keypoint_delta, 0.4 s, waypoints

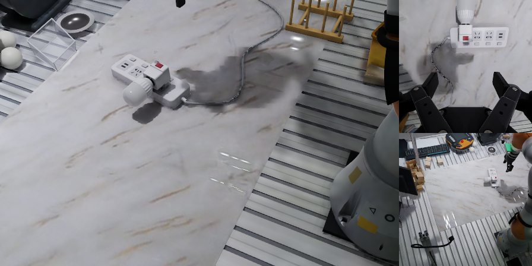R -95 499 823, -1 100 0, -77 -1 64, 88. Camera 743, -3 74 67, 100 4 0

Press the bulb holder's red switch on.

done
